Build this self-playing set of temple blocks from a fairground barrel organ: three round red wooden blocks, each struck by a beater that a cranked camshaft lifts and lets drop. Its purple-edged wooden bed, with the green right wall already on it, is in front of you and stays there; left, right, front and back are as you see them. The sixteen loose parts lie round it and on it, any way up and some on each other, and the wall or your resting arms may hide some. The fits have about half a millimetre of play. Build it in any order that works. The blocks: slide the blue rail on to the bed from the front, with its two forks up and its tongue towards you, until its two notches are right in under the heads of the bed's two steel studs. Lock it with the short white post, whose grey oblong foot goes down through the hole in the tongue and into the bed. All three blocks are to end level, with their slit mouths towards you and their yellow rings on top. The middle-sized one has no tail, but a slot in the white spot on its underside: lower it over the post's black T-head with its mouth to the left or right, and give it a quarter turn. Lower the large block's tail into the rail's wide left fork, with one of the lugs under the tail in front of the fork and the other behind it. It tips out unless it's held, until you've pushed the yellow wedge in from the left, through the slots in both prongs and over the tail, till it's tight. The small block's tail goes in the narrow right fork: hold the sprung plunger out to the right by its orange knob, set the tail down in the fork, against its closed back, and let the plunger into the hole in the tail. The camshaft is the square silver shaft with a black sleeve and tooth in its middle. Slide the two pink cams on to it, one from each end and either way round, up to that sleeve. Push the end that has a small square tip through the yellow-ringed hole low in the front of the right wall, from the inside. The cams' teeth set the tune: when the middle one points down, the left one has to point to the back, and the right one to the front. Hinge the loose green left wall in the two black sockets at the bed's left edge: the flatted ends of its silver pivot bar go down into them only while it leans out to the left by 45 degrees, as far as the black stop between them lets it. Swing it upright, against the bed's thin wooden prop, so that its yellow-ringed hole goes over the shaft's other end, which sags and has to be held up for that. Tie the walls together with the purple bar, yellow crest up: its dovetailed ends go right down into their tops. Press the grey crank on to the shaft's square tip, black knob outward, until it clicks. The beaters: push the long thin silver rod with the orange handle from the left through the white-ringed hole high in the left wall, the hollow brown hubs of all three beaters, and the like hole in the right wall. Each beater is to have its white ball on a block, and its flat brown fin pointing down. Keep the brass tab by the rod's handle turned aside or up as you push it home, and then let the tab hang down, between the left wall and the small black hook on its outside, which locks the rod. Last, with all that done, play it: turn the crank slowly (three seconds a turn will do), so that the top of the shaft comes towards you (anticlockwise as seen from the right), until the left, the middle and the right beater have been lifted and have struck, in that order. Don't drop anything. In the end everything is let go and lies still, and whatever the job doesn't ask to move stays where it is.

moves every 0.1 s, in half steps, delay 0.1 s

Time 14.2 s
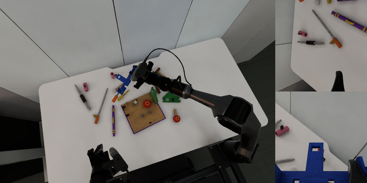C573 R494671330431546556551476583032 L466665237486578561542561433035

R454428423522454493490 L523496525498540531500
R459430421522454493490 L523494525499540529500
R464434420522456491490 L526494524500542530500
R468438419524456491490 L528494522500542530500
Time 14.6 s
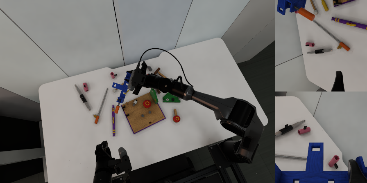C573 R488665319422547542527465590032 L469665240487577563516564425035

R472440421524456491490 L530496523500542532500
R476442420524456491490 L530496523500542532500
R481444420524458491490 L530494523500542532500
R487448421524458491490 L533494522502542530500
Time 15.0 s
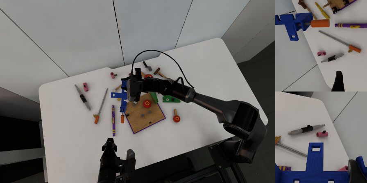C573 R484660307417550527501454589032 L473664243489575565487564424035

R490450423524458491490 L535494522502542530500
R494454424523458489490 L537494521502542530500
R499454423525458489490 L540496520502542530500
R504456425525458489490 L542496521502542530500
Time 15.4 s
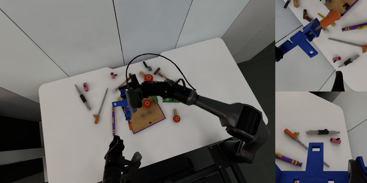C573 R483658295417555513476445580032 L479664246492573568460560431035

R506458426525458489490 L544496519502542530500
R512460428525458489490 L546494520502542530500
R515460431525458489490 L547494518502542530500
R519462432525458489490 L549496517502542530500
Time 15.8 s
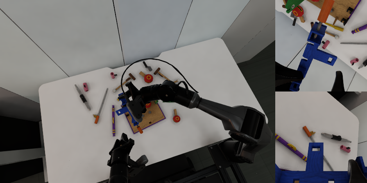C573 R484656284421561501453439564032 L486663249496572569436551443035

R521462433525458489490 L554496516502542530500
R514466452516472495490 L559496518503542528500
R507468473508484501490 L563496519502540526500
R500470487502494505490 L562498523498530518500
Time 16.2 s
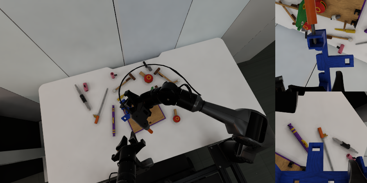C573 R488654276427568492437438547032 L494663252501571570417540460035

R499472491502498507490 L557498524494518511500
R498472493502498507490 L550500521494510506500
R498472493500498506490 L534506512494506504500
R498476495 L521504512491494497500
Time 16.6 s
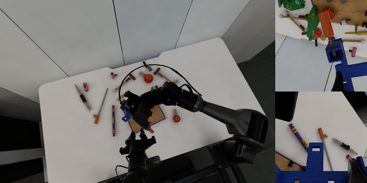C573 R488653275427568492437437545032 L503663256503573568411533469035

R498484495 L516506514488486492500
R498490495 L516506516487480489500
R498496495 L509508510489484490500
L506508508489482490500
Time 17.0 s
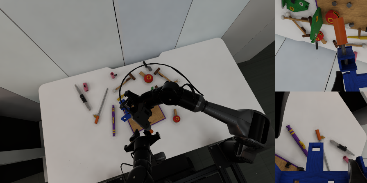C573 R488651275426566492438436545032 L507663258503576565414534463035

L503508510489482490500
L504508512487480489500
L506508513487478487500
L504508508491482490500
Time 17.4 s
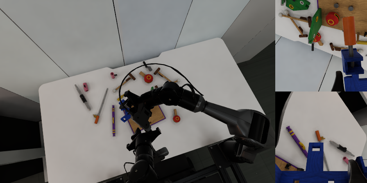C573 R487650275426566491438436545032 L508664260502579561419537455035

L501506503494488494500
L498506499496494499500
L498504499
L498504499
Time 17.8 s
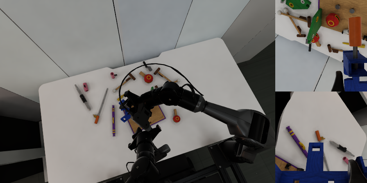C573 R487650275425566491438436545032 L508664261501580560422538450035

L498504499
hold
hold
hold
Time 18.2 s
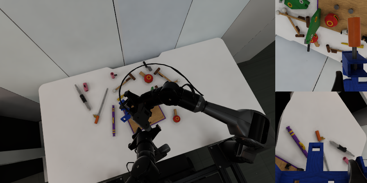C573 R487650275425566491438436545032 L508665261500581559423538449035

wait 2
L499504504
L497510508
L497514509501500498500
L502510507
L500514506499500497500
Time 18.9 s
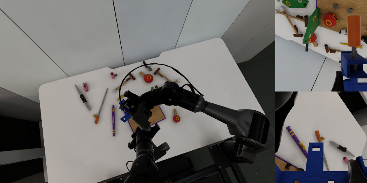C573 R487650275425566491438436545032 L507666262500581559424538448035

L500518506
L498520506
L501518504499500497500
L500516506
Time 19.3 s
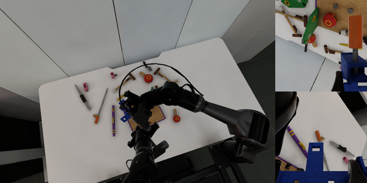C573 R487650275425566491438436545032 L507668263500581558424538447035

L502518507
L503520510
L504518508
L501518509
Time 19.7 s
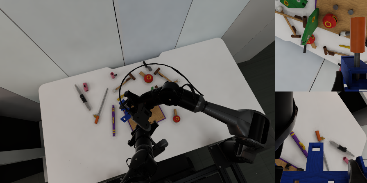C573 R487650275425566491438436545032 L507670264500582558425538446035

L501518509
L501518511
L501516509
L499514508
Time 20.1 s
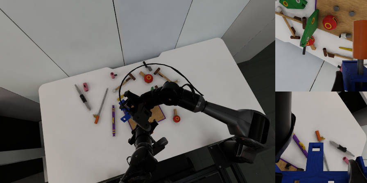C573 R487650275425566491438436545032 L507672266500582557426539445035

L500512506
L501508504
L501506503
L499504502501504503466
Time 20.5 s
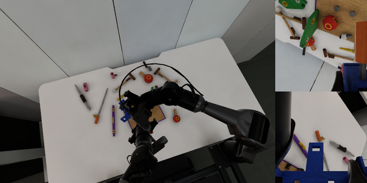C573 R487650275425566491438436545032 L507673266500582557426539445035

L499504502501504503466
L500502500503504503476
L500502500503504503476
L500502500501504503476
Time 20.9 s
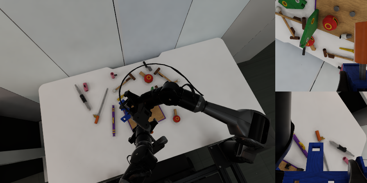C573 R487650275425566491438436545032 L507674267500582557426539445025

hold
hold
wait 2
R502500501500502500515
R502500501500502500515
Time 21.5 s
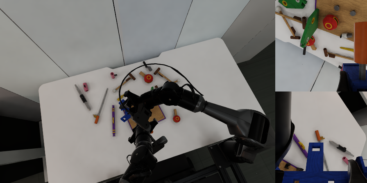C573 R487651275425566492438435544032 L507674267500582558425539446025

R500500500500500500513
L501496503
L503496503
L503496503
